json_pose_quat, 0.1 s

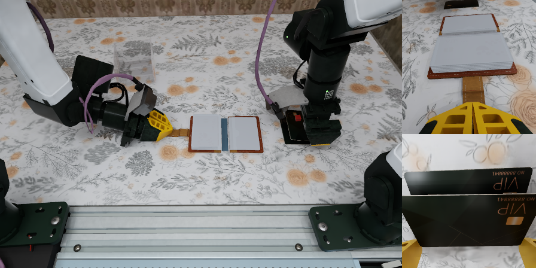R 220 -261 24, 2 -13 -99, 100 -3 3, 85. L 216 53 13, -3 -93 -37, -100 5 -4, 0. Camera -161 -33 457, 63 2 -77, 0 -100 -2
{"right": {"position": [0.220, -0.261, 0.024], "rotation": [0.056, 0.718, 0.693, -0.039], "gripper": 0.085}, "left": {"position": [0.216, 0.053, 0.013], "rotation": [0.395, 0.562, -0.607, 0.399], "gripper": 0.000}}

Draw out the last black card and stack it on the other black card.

{"right": {"position": [0.215, -0.263, 0.018], "rotation": [0.049, 0.713, 0.698, -0.051], "gripper": 0.093}, "left": {"position": [0.210, 0.058, 0.004], "rotation": [0.394, 0.584, -0.601, 0.378]}}
